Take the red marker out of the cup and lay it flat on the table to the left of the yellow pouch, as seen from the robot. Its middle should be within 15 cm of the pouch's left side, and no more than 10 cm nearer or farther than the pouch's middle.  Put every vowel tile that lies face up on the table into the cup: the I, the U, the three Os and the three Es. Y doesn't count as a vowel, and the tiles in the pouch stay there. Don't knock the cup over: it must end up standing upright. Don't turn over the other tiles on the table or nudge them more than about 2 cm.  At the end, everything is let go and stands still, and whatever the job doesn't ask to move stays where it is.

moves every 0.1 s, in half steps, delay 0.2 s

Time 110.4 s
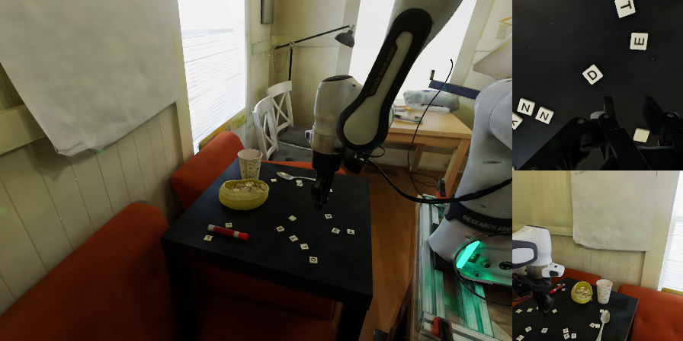C528 R546616414501600500448500414034e602457383

R528514462502506502500
R525516465
R523518467
R516516474
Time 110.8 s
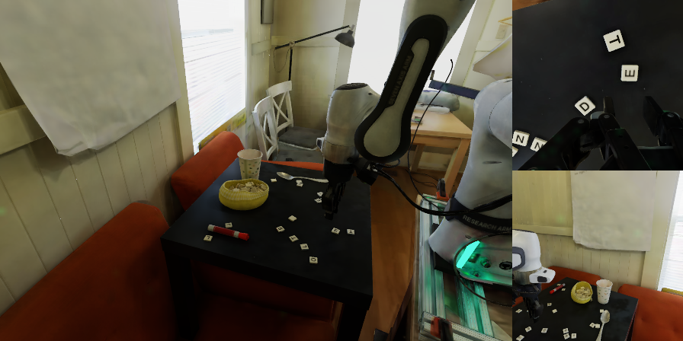C528 R552619408501600500446501416034e603457382

R511518481
R506520487
R506522489
R505524491
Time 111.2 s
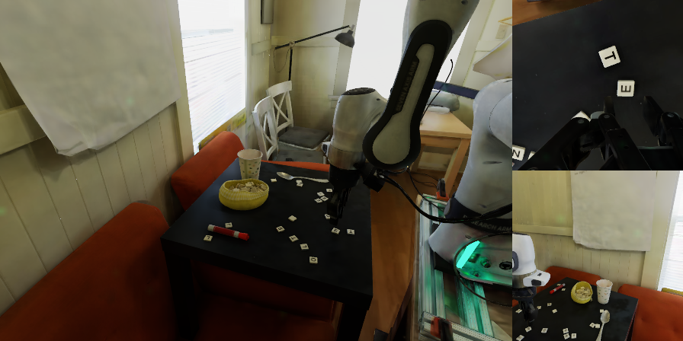C528 R554621405500600500445500416034e601457382

R507524493
R507524497
R506518501
R504512503
